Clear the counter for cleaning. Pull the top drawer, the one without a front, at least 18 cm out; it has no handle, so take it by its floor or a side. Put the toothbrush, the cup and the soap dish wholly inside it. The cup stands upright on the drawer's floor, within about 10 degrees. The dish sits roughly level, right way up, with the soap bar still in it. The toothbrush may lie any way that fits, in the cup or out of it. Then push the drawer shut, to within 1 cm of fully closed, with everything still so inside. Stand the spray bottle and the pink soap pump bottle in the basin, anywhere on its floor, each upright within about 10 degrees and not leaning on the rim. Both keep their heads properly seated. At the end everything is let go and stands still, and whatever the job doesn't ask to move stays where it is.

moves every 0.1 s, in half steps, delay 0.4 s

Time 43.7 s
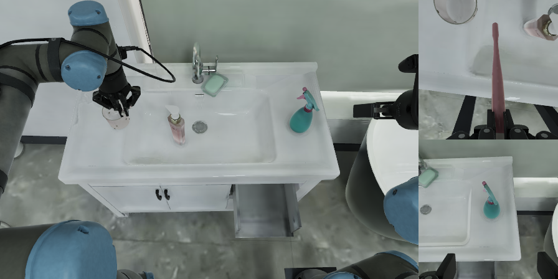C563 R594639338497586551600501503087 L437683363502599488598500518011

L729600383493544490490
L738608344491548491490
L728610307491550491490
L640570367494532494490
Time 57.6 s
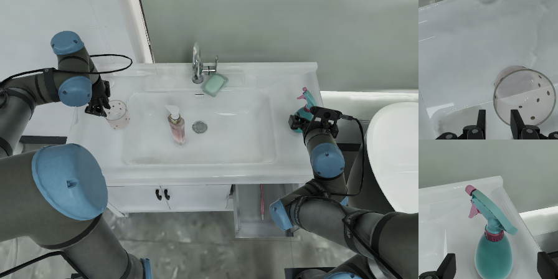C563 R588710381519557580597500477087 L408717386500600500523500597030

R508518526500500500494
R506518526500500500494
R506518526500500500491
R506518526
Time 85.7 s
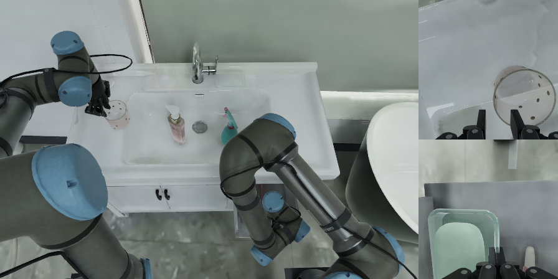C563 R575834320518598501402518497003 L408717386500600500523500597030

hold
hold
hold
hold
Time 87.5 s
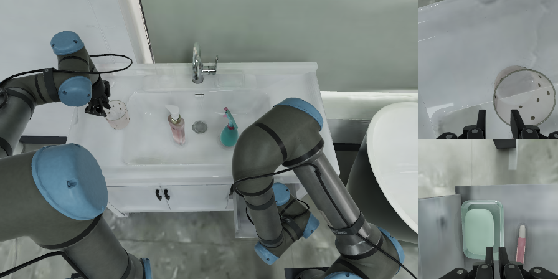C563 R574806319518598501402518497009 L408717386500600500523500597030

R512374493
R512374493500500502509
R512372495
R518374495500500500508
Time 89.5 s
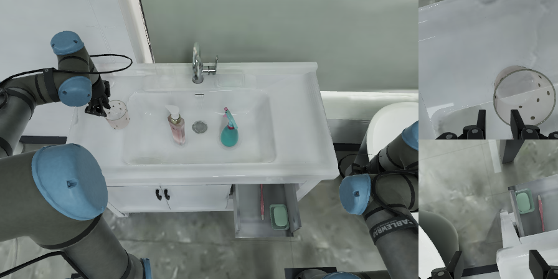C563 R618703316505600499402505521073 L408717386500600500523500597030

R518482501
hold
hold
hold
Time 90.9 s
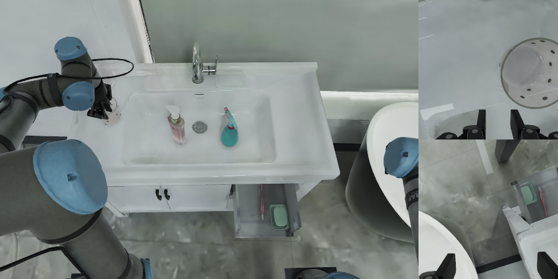C563 R634688317500600499405500532087 L408722387500600500523500597030

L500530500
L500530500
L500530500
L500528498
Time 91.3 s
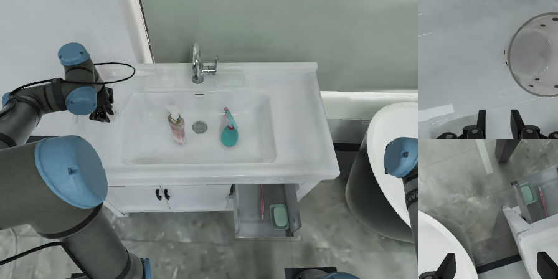C563 R634688317500600499405500532087 L408727387500600500523500597030

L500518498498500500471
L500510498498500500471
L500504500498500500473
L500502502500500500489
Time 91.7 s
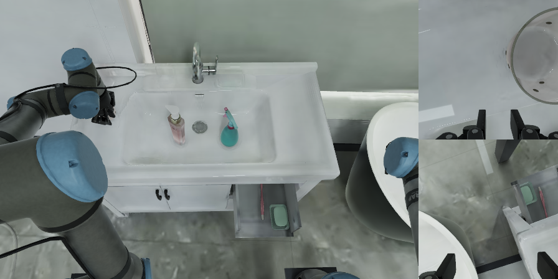C563 R634688317500600499405500532087 L408732387500600500523500597030

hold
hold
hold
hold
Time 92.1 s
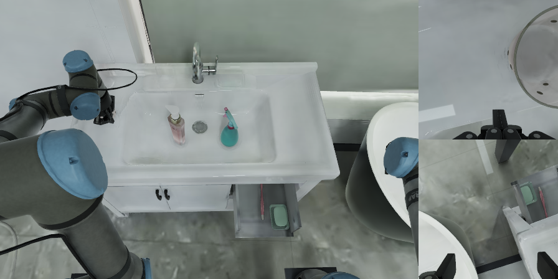C563 R634688317500600499405500532087 L408734386500600499523501597000

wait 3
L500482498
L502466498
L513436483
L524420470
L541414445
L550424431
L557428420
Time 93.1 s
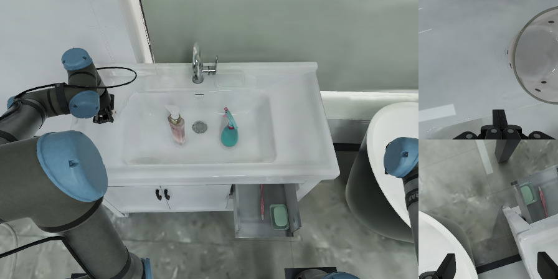C563 R634688317500600499405500532087 L409729386500600499523501597000

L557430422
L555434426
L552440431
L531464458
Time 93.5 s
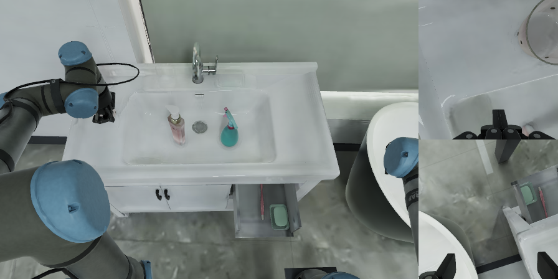C563 R634688317500600499405500532087 L416716376500600499523501597000

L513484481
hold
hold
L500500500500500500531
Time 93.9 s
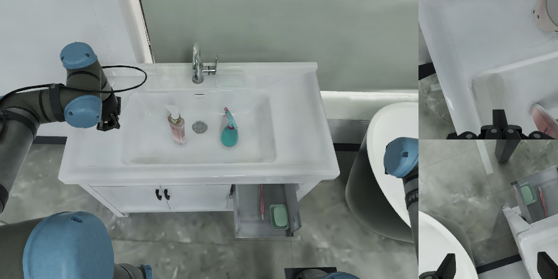C563 R634688317500600499405500532087 L425705364500600500523501597000

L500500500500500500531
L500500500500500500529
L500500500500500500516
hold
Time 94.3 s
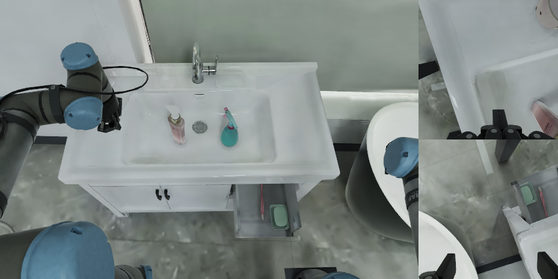C563 R634688317500600499405500532087 L426704362500600499523501597001

hold
hold
hold
hold
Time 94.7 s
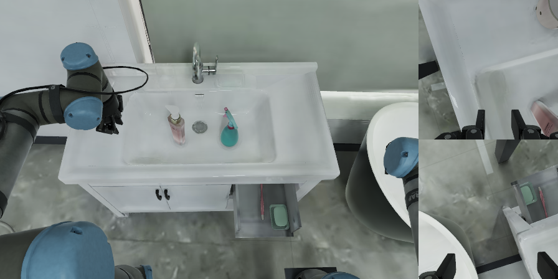C563 R634688317500600499405500532087 L426704362500600499523501597031

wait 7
L483504519
L438518570
L380538628
L338560657
L333570639
L376558592
L439530542
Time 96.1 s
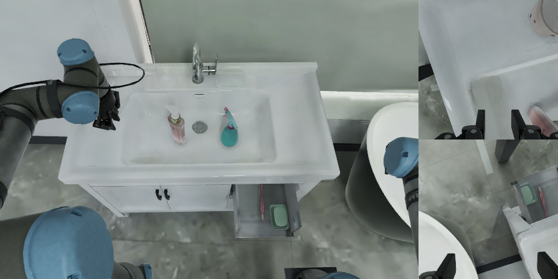C563 R634688317500600499405500532087 L417707373500600499523501597031

L485508511
hold
hold
hold
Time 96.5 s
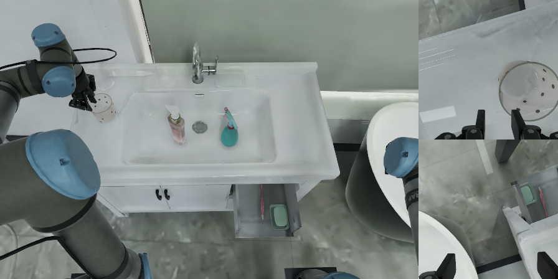C563 R634688317500600499405500532087 L394716392500600499523501597031

L498510502
L498520504
L498528502
L500530500
L500530500
L500530502
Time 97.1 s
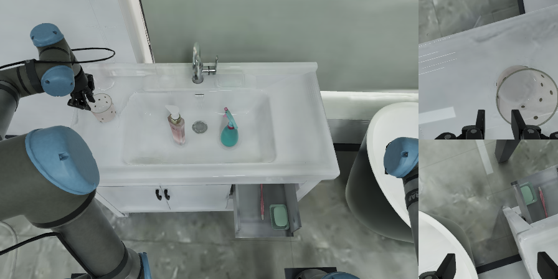C563 R634688317500600499405500532087 L393718393500600500523500597031

L500530502
L500530500
L500530500
L500530500
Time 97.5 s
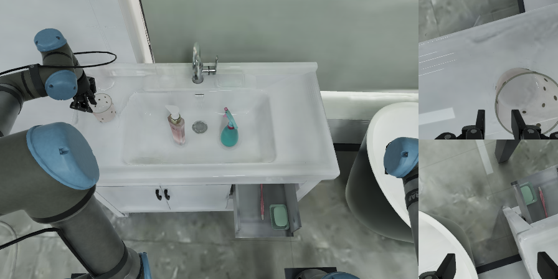C563 R634688317500600499405500532087 L393722394500600500523500597031

L500530500
L500530498
L502530498
L502530498
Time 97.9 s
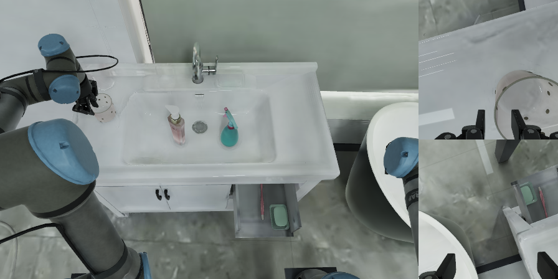C563 R634688317500600499405500532087 L393727394500600500523500597031

L502520498500500500469
L500510498500500500469
L500502498500500500471
L500500498500500500487
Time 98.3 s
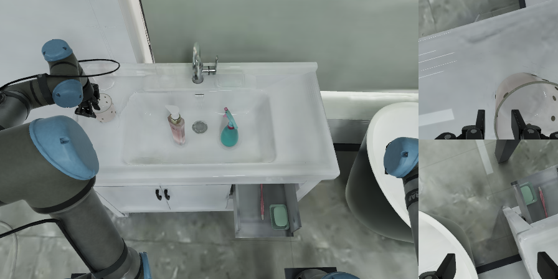C563 R634688317500600499405500532087 L393733394500600500523500597031

L502498496500500500494
L502498498500500500494
L502498496500500498494
hold
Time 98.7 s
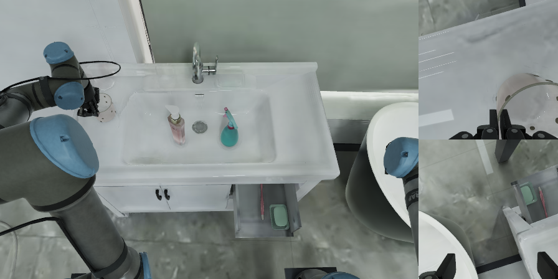C563 R634688317500600499405500532087 L393734394500600500523500597006

hold
hold
hold
L500484498
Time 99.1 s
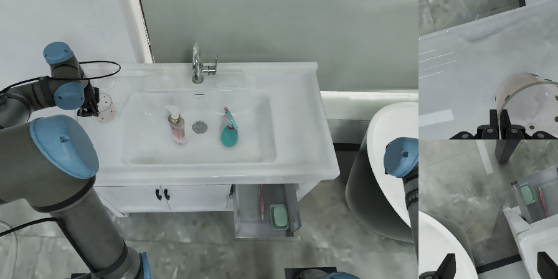C563 R634688317500600499405500532087 L393734394500600500523500597006

L502468498
L513438485
L522418471
L541414447
L552424434
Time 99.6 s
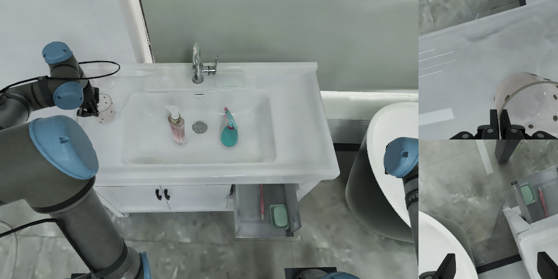C563 R634688317500600499405500532087 L393732394501600500523500597006

L559430426
L559430426
L555434428
L552438434
